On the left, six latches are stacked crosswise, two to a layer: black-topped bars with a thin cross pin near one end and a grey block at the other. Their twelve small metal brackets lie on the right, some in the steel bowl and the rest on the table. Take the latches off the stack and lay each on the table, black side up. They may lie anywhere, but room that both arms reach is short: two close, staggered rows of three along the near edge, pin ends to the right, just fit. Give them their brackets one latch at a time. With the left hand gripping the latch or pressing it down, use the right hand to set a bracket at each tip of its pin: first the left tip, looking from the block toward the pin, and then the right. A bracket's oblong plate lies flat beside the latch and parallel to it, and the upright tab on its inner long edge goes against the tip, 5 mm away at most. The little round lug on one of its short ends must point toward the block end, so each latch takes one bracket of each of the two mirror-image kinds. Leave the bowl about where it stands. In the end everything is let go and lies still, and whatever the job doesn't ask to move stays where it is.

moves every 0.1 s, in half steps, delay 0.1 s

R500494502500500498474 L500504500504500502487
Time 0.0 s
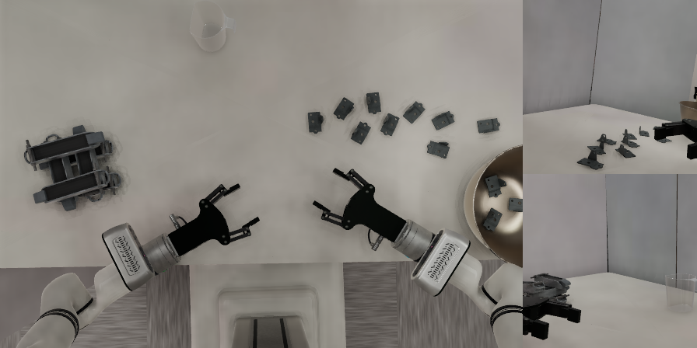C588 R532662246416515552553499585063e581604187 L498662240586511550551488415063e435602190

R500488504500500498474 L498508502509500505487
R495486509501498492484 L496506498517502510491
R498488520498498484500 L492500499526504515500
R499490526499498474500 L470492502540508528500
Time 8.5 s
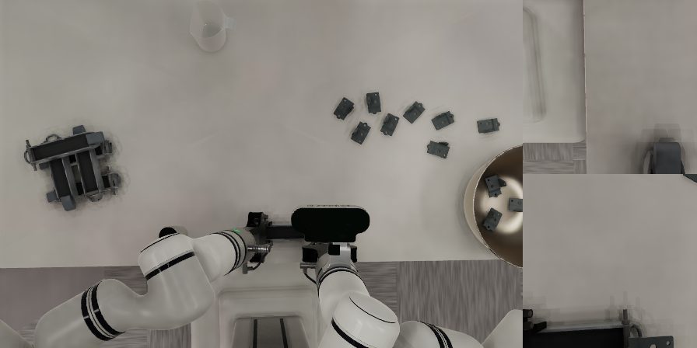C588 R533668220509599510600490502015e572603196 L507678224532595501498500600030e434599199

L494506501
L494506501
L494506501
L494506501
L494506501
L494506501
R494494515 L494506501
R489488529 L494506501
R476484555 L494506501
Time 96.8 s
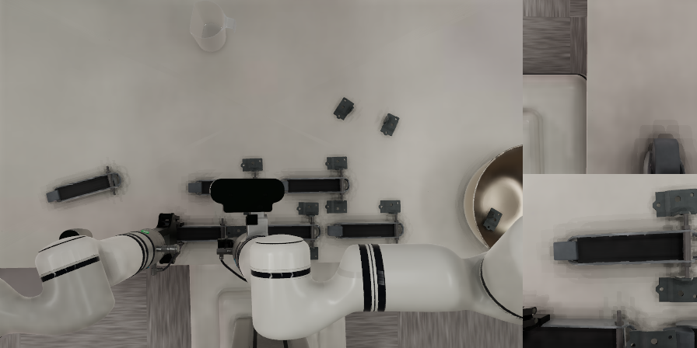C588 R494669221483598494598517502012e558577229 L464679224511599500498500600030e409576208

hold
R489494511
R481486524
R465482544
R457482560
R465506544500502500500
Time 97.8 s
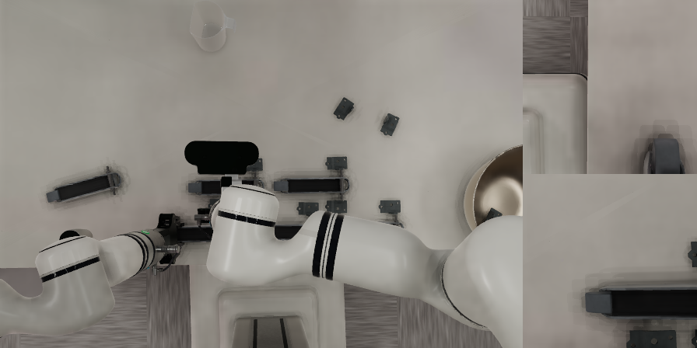C588 R485673234483598495599517501012e548574228 L464679224511599500498500600030e409576208

R499524494
R499518490
R500514486
R500512486e496492502
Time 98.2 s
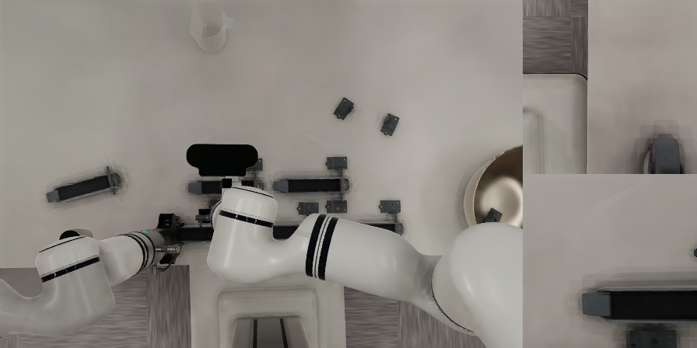C588 R485676232483598495599517501012e547575227 L464679224511599500498500600030e409576208

R499510488e495488505
R496504497
R500506500
R502504500
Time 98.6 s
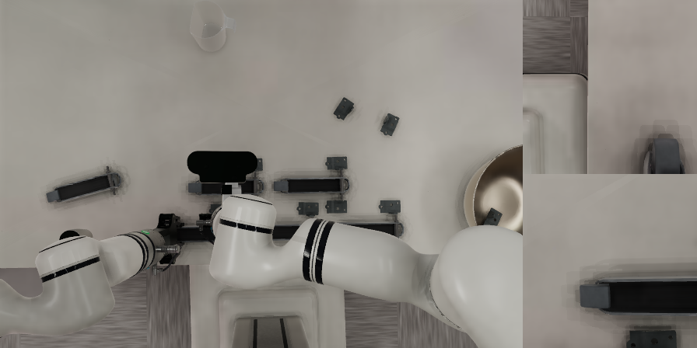C588 R485677231483598495598517501012e546574227 L464679224511599500498500600030e409576208

hold
hold
hold
R500500498498500500519
R500500498500500500519
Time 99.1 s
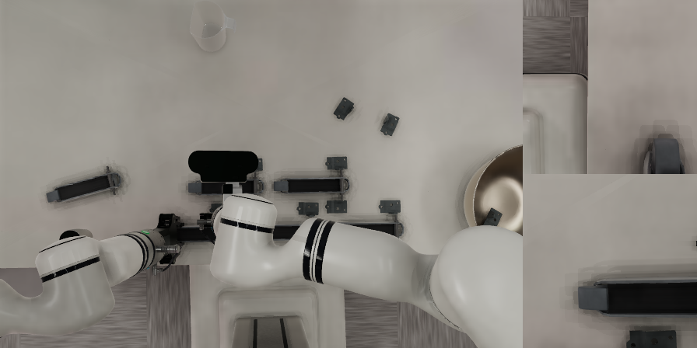C588 R485678231483598494598517502017e546574227 L464679224511599500498500600030e409576208

R500498500500502500513
hold
R504482503
R506468503e509468521
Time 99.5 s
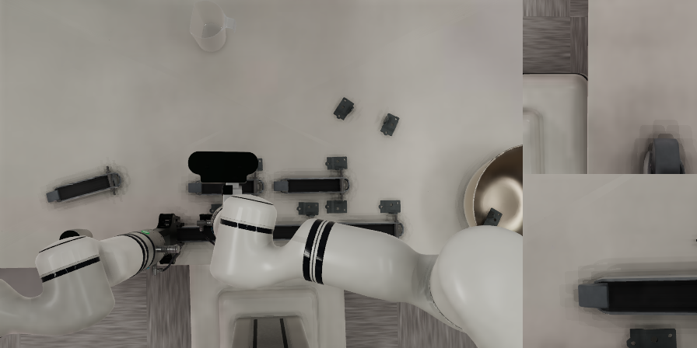C588 R485676230483598494599517501030e548571229 L464679224511599500498500600030e409576208

R521446508e528452535
R538428512502498500500
R566438516502494500500
R586450516502492500500
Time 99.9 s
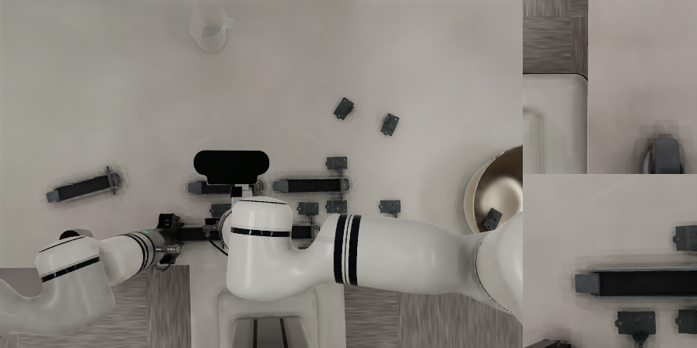C588 R494664230482598493598518505030e560564234 L464679224511599500498500600030e409576208

R617468514502488498500
R634478512502482498500
R648484511502476500500
R650484510502472500500e640480471
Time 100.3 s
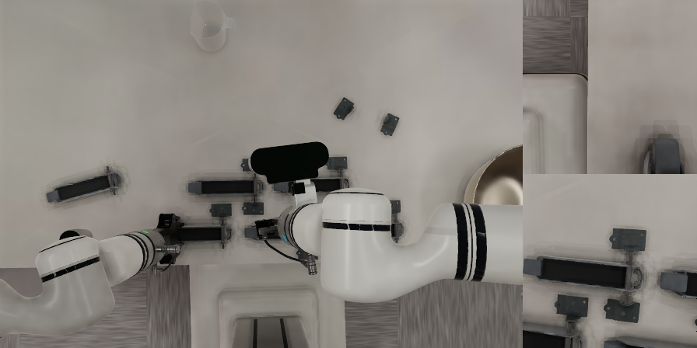C588 R517659231484598491596518521030e579559235 L464679224511599500498500600030e409576208

R654486510502474498500e634478456
R654486506500474500500
R654484506500474500500
R654484508500476500500
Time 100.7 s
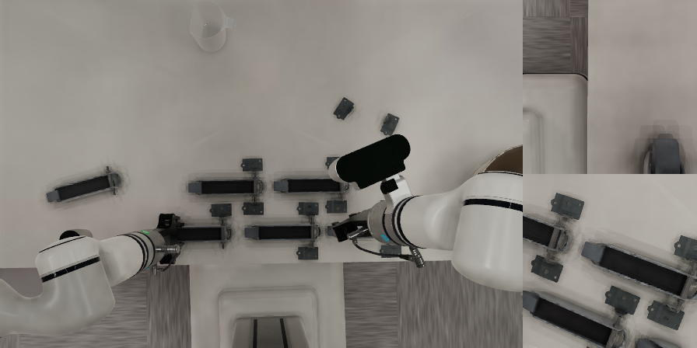C588 R551656231486598487586519547030e606552224 L464679224511599500498500600030e409576208

R654484504500474500500
R654484504500476500500e573472423
R653484502500476500500e559480424
R654486494498476498500
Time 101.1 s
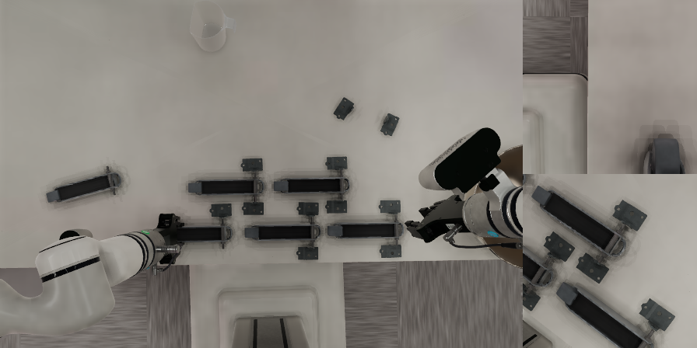C588 R577653233487598485574520564030e618546212 L464679224511599500498500600030e409576208

R652486494496474500500
R649484498498474502500
R634490496498480500500
R618494494498482500500e510520479
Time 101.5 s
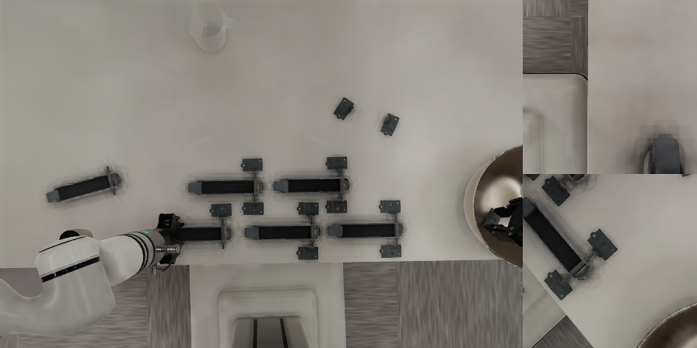C588 R611650233490598482556521580030e624545203 L464679224511599500498500600030e409576208

R588518498498486502500e503540492
R569544490496492500500
R537570494496494502500
R520588496498494502500
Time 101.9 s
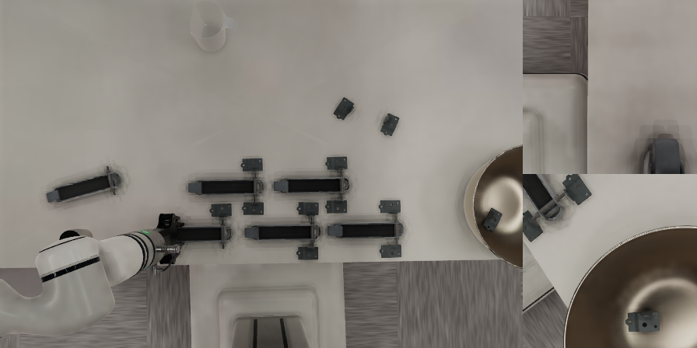C588 R625660232491598480551522583030e623553203 L464679224511599500498500600030e409576208

R498576498
R492554499
R494526501
R496508498
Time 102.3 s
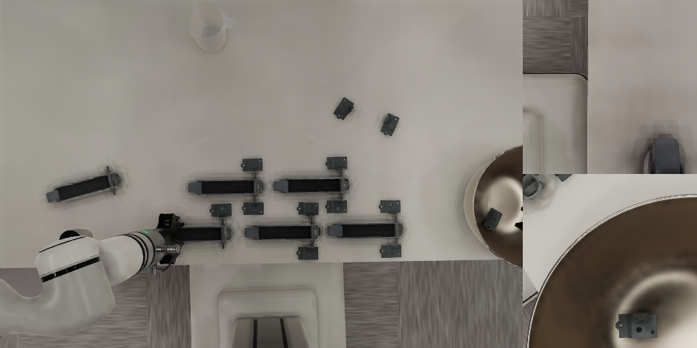C588 R625669232490597479549523584030e620560206 L464679224511599500498500600030e409576208

hold
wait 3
R488510499495500495500
R478520499493498491500
R462530504495496495500
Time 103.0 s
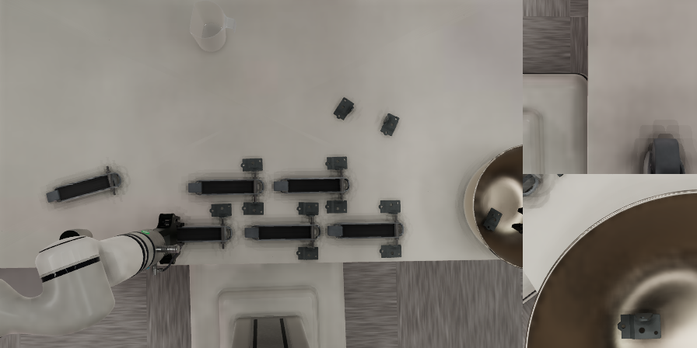C588 R623671231494597477550523583030e618562207 L464679224511599500498500600030e409576208

R462534504495498495500
R468528506
R477520507
R490510503500500500488
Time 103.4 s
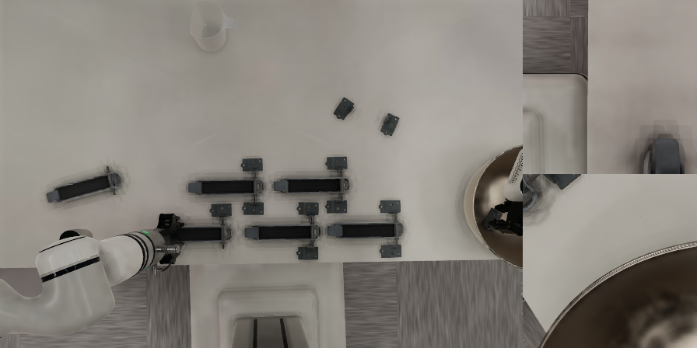C588 R617676232496597475550524583030e615565210 L464679224511599500498500600030e409576208

R496504500500500500488
R500500500500500500492
hold
hold
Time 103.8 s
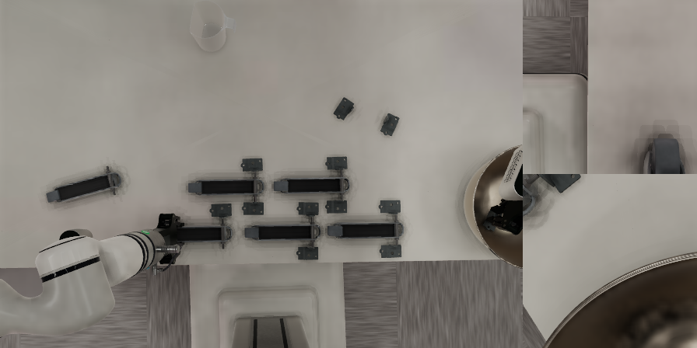C588 R616677232496597475550524583019e614566211 L464679224511599500498500600030e409576208

hold
hold
R500500500500500500490
R500500500500500500490
R500500500500500500494
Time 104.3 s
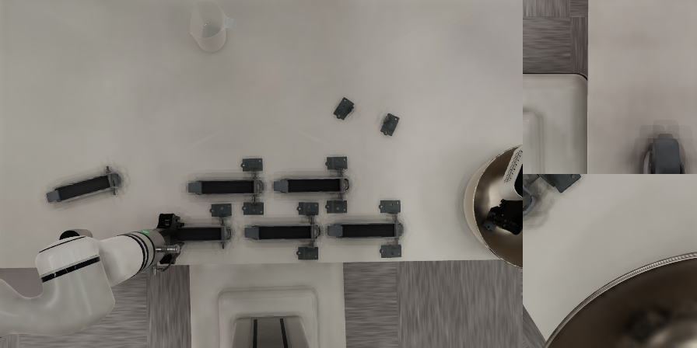C588 R616677232496597475550524583013e615566211 L464679224511599500498500600030e409576208

hold
hold
hold
R500500500500500500504
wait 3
R500484502
R500468504
R505428511
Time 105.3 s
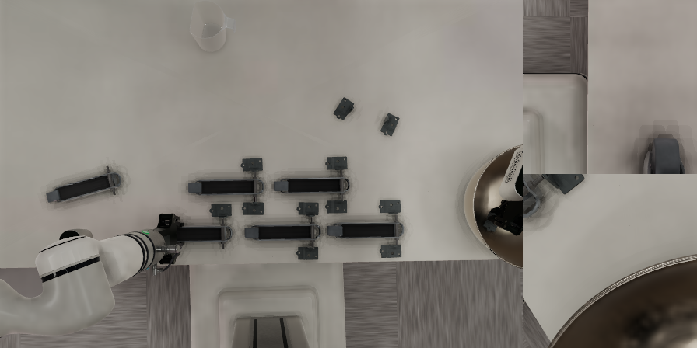C588 R616674232496597474550524583013e616562210 L464679224511599500498500600030e409576208

R504398518
R502396520
R493408513504500500500
R470428506e518458482
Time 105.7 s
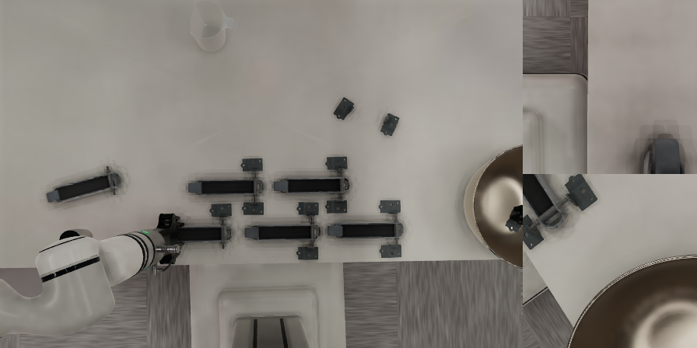C588 R614655235495597475550524583013e620552209 L464679224511599500498500600030e409576208

R458444501504500502500e514468482
R434474490
R416490486504502502500
R387506483506500503500
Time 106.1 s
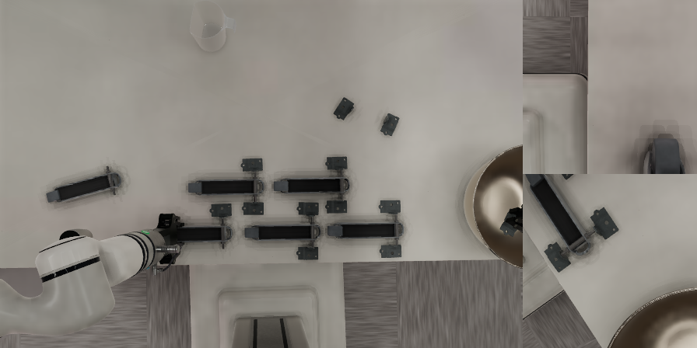C588 R598648233494597478551522583013e621547208 L464679224511599500498500600030e409576208

R375514479508500501500
R362520478506512501500
R358520479506524501500e470558532
R356520477504532500500e458572539
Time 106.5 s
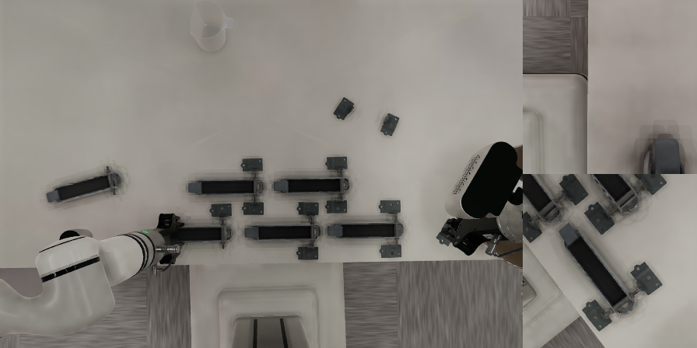C588 R571652228492598483565517574013e616554213 L464679224511599500498500600030e409576208

R352522471502538500500
R352522473502540500500
R350520474502540500500
R350520472502540500500
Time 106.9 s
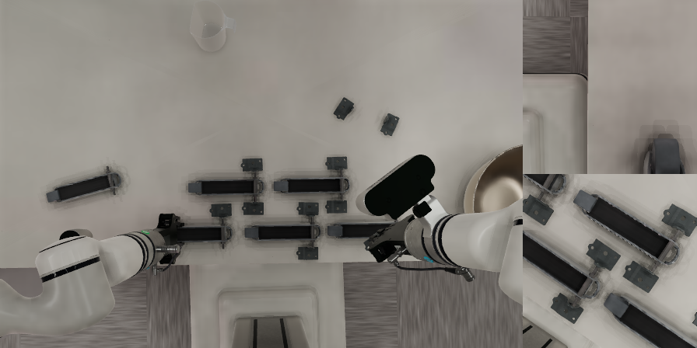C588 R546656224490599487585515550012e603566221 L464679224511599500498500600030e409576208

R347518468502540500500
R349518468500540502500e371574515
R349520466500540502500e365568500
R349520464498540502500
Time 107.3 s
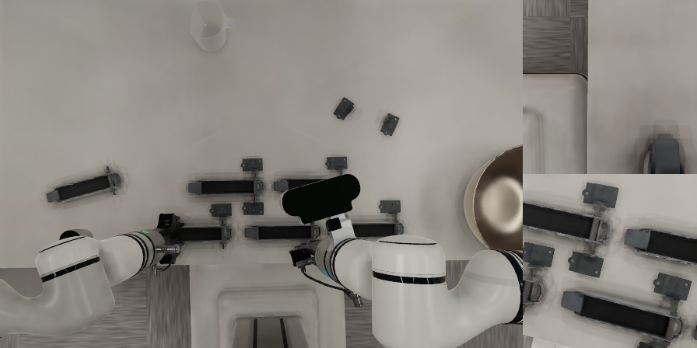C588 R517660220488599493598513518012e579578226 L464679224511599500498500600030e409576208

R348518462498534502500
R365524466498520502500
R381530466498506502500e385492485
R423536477e425484495
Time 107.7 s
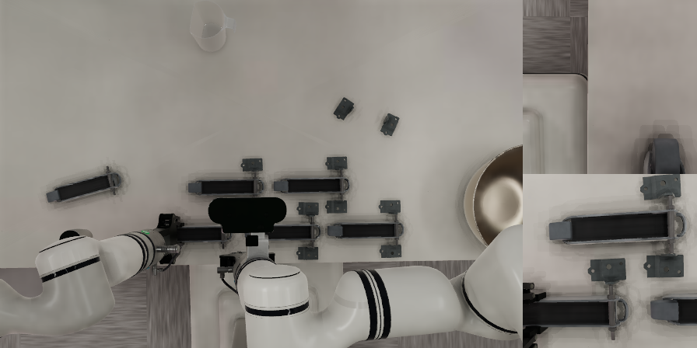C588 R488667214486599494599514500012e555584223 L464679224511599500498500600030e409576208

R458540485
R485536494
R493528495
R498522502e491484509
